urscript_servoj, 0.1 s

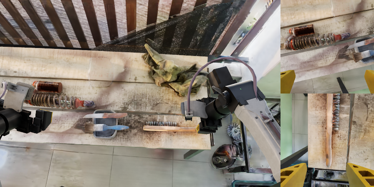R joints 16 95 83 -76 -19 -73, 278 -171 154, -5 33 -94, 100 1 -5, 54. L joints 23 73 83 -73 21 33, 279 368 266, 54 -15 -83, -26 -97 0, 94. Camera 69 18 904, 38 2 -92, 0 -100 -2
servoj([0.2858, 1.6575, 1.4526, -1.3232, -0.3285, -1.2709]) # right
rq_move(108) # right
servoj([0.4046, 1.2693, 1.4567, -1.2736, 0.3656, 0.5813]) # left
rq_move(0) # left

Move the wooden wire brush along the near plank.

servoj([0.2741, 1.6291, 1.4834, -1.3415, -0.3231, -1.2835]) # right
rq_move(106) # right
